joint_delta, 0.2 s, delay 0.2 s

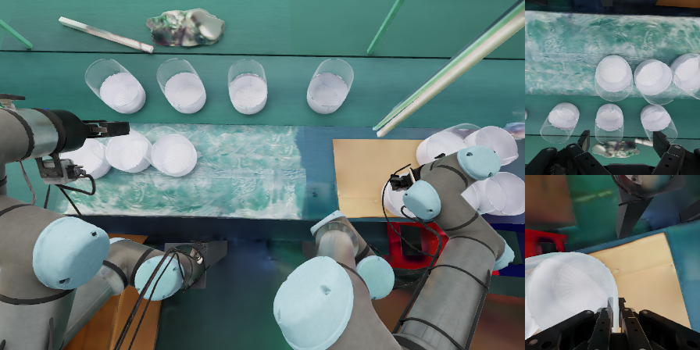R joints 36 -114 138 -115 -90 -39, 273 -457 139, 0 0 -100, 26 97 -1, 9. L joints 73 -127 112 -102 -82 -15, 368 368 429, 48 0 -88, 0 100 0, 88. Camera 140 8 910, 23 0 -97, 0 -100 0

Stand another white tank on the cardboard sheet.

R497504505490500497491
